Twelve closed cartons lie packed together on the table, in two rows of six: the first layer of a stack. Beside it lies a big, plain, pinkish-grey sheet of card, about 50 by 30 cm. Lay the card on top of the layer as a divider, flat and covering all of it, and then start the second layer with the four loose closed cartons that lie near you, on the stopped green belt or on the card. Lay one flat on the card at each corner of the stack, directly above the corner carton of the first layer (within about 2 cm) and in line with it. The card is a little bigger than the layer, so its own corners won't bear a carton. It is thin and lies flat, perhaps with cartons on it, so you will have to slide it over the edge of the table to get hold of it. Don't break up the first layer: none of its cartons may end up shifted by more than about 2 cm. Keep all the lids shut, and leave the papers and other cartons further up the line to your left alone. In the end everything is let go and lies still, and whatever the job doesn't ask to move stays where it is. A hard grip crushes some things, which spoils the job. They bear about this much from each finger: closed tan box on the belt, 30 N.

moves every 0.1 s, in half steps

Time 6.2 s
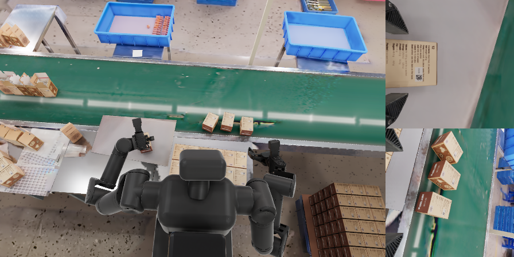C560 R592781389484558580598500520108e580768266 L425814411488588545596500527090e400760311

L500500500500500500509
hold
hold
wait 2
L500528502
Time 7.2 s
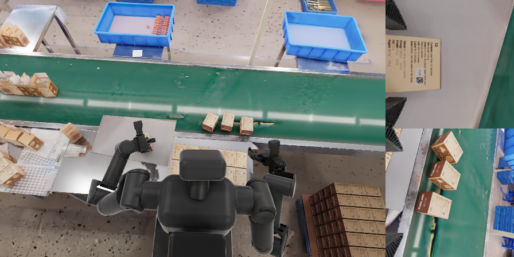C560 R592781389484558580598500520108e580768266 L425822412487588545596500526095e401761310

L500504500500500500492
L500504500500500500484
L500502500500500500484
L500502498500500500484
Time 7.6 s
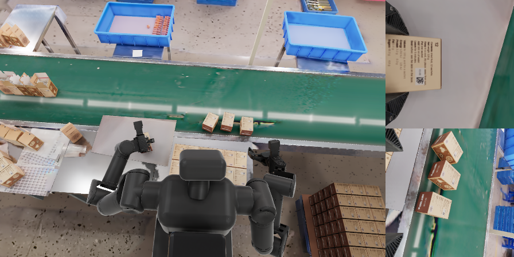C560 R592781389484558580598500520108e580768266 L425822412488588545597500526081e401761310

L500502500500500500484
L500500500500500500484
L500500500500500500484
L500502500500500500484
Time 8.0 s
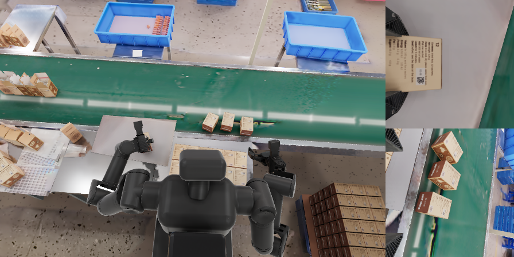C560 R592781389484558580598500520108e580768266 L425822412488588545597500526069e401761310

L500502500500500500484
L500502498500500500492
L500502498500500500492
L500502498500500500492
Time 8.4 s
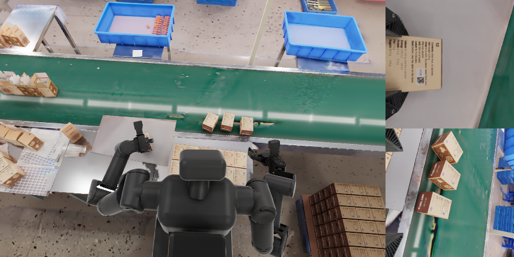C560 R592781389484558580598500520108e580768266 L425822412487588546596500526069e401761310

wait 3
L500484498
L500466498
L500452504
L497446510
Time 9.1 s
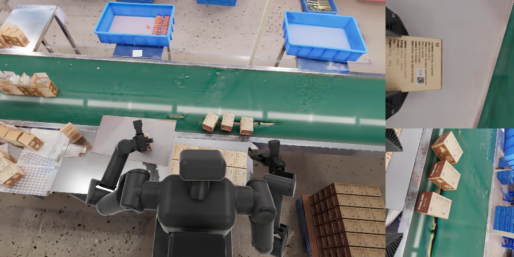C560 R592781389484558580598500520108e580768266 L425818410488589544597500526069e401760310

L497464510
L497480510
L499490506
L499490506
L499492506
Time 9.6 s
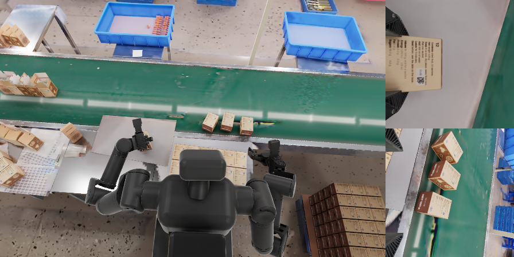C560 R592781389484558580598500520108e580768266 L425815411488589545597500526069e400760311

L499492506
L497494506
L498496504
hold
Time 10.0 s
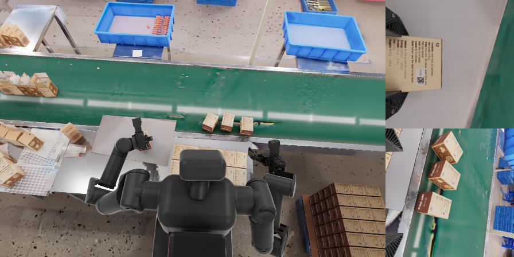C560 R592781389484558580598500520108e580768266 L425814412487588545597500526069e400760312

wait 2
L527500515500504500490
L553500531500510500490
L569502539500512498490
L542502526500506500490
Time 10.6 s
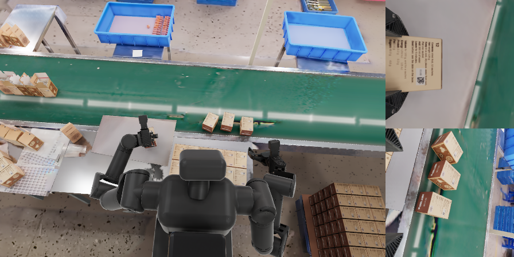C560 R592781389484558580598500520108e580768266 L433814416490588546598500521069e403761317

L542502526500508500490
L553504531498510500490
L569502539500512500490
L544500526500508500490
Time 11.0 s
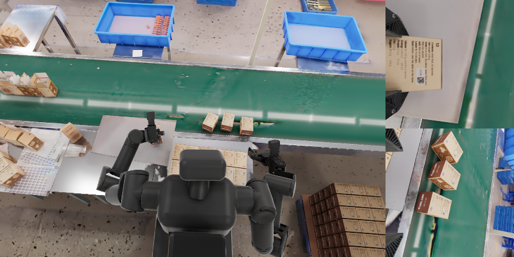C560 R592781389484558580598500520108e580768266 L444814423493588546599500514068e409762326

L544500524500508500490e513494535
L551502531500510500490e522494544
L567502539500512500490
L542502526500508500490
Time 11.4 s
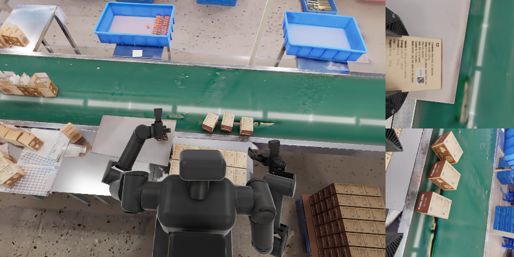C560 R592781389484558580598500520108e580768266 L454815429497588547600500508069e414762334

L544500524500508500490
L551502531500510502490
L573500537500512500490
L544500524500508500490
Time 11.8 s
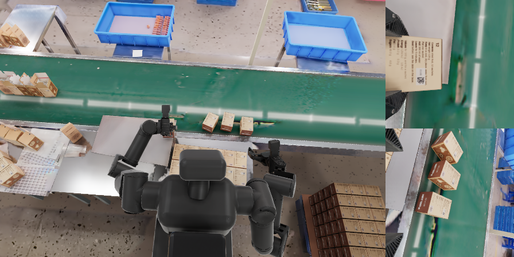C560 R592781389484558580598500520108e580768266 L464815434499588547600500501069e420761341

L542502524500508500490
L549504533500510500490
L571502537498512500490
L542498524500508500490
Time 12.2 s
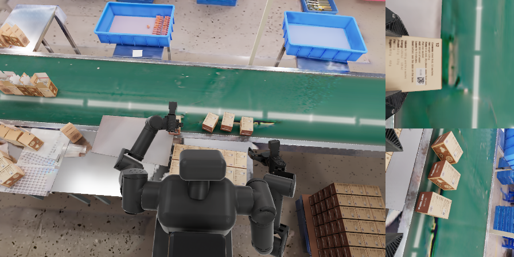C560 R592781389484558580598500520108e580768266 L474815440503588547600500495069e427758348

L544498524500508500490
L549504533500510502490
L571500539500512500490
L542498524500508500490
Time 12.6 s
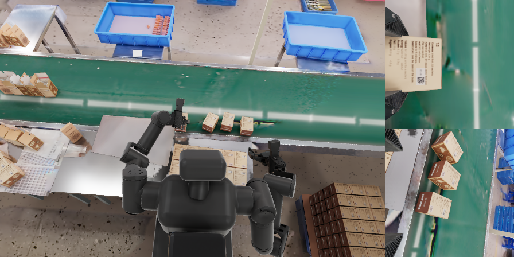C560 R592781389484558580598500520108e580768266 L484815446506588547599499488069e433755355

L536500522500506500490
L536506524500508502490
L542504520500508500490
L529510517500506502490
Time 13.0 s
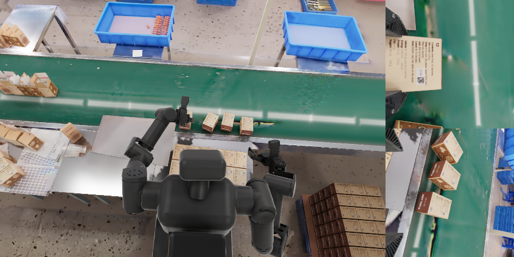C560 R592781389484558580598500520108e580768266 L490816450508588546599499484069e438751359

L519516512e508480519
L514512505e501484514
L504514504
L500516504
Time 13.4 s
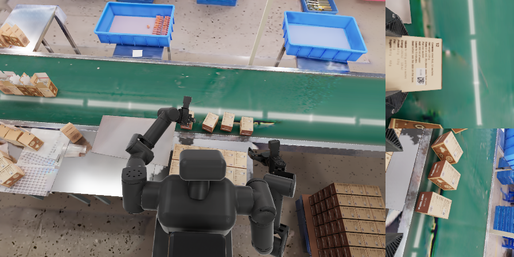C560 R592781389484558580598500520108e580768266 L493819452508588546598500483069e439749362

L502518500
L506516501
L504516500
L504516500
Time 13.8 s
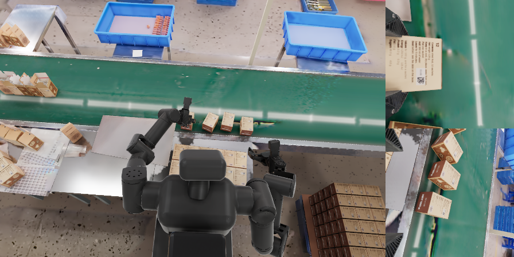C560 R592781389484558580598500520108e580768266 L493822452508588546598500483069e440749362

L504512500
L504506500e493494505
Le491492505
L496502502
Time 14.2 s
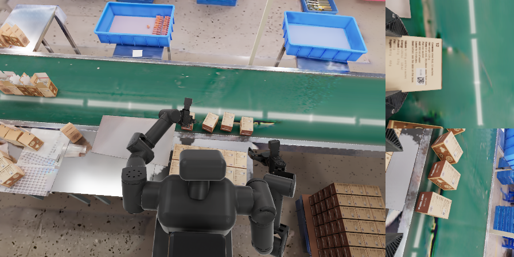C560 R592781389484558580598500520108e580768266 L494823452508588546598500482069e440748362

L496502500
hold
hold
hold
L500500500500502500526
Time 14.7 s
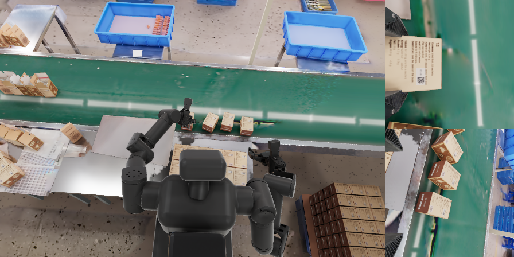C560 R592781389484558580598500520108e580768266 L494823452508588546598500482070e440747363

L500498500500500500526
L496460502500500500521
L494426501500500498509
L477416512504500498484
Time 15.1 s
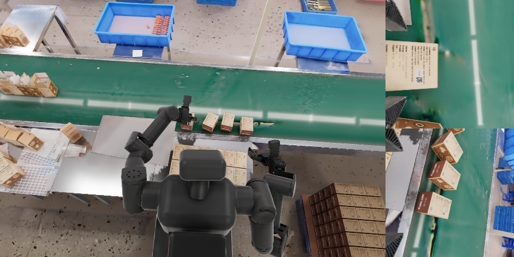C560 R592781389484558580598500520108e580768266 L492814452508589546598500482092e437746363

L460428514506498499484
L442450515506498499484
L434466516506498499487
L445482511504498500492
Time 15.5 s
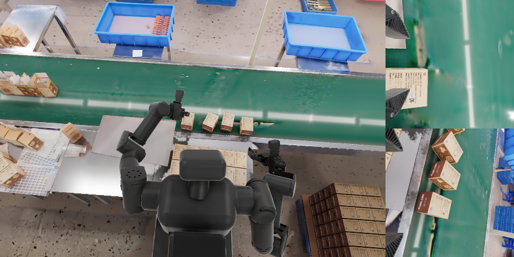C560 R592781389484558580598500520108e580768266 L481805455508587550599500484073e429745362

L447496509506498499495
L441508510506500499500
L433516512504498500500
L439516512504498500500
